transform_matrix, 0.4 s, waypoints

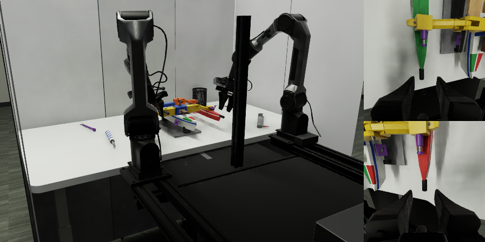R 242 -172 107, 0 35 -94, 0 -94 -35, 35. L 246 148 110, 3 -35 -94, 0 -94 35, 35. Camera -816 626 453, 84 -46 -29, -49 -87 -1
right matrix: 1.000 -0.003 0.001 0.242 -0.003 -0.938 0.346 -0.172 0.000 -0.346 -0.938 0.107; gripper: 0.035
left matrix: 0.999 0.001 0.034 0.246 0.013 -0.938 -0.347 0.148 0.032 0.347 -0.937 0.110; gripper: 0.035

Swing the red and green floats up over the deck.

right matrix: 1.000 -0.003 -0.005 0.240 -0.001 -0.939 0.344 -0.172 -0.006 -0.344 -0.939 0.105; gripper: 0.034
left matrix: 1.000 0.005 0.001 0.240 0.006 -0.941 -0.338 0.153 -0.001 0.338 -0.941 0.105; gripper: 0.034
